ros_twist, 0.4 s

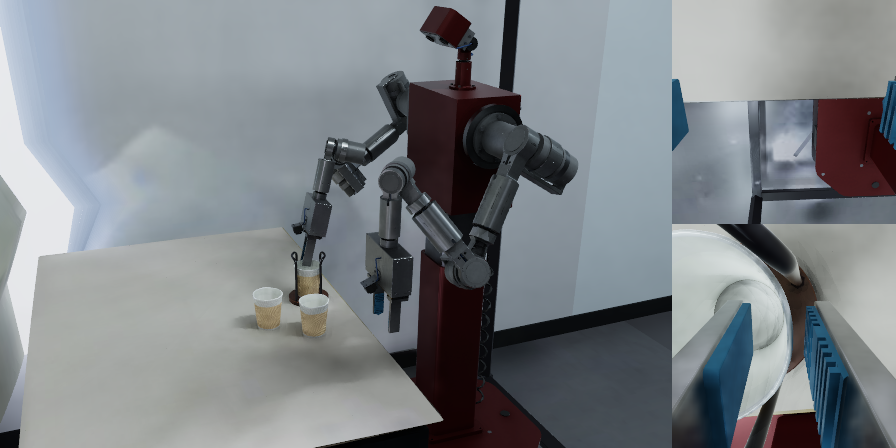R 403 -52 97, 25 7 -97, -15 -98 -11, 20. L 366 383 133, 0 -3 -100, -1 -100 3, 74. Camera 946 1680 857, -32 -88 -34, -94 34 0

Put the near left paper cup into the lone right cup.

right_twist: {linear: {x: 0.000, y: -0.006, z: 0.018}, angular: {x: -0.01, y: 0.00, z: -0.01}}
right_gripper: {position: 0.028}
left_twist: {linear: {x: 0.000, y: 0.000, z: 0.000}, angular: {x: 0.00, y: 0.00, z: 0.00}}
left_gripper: {position: 0.074}
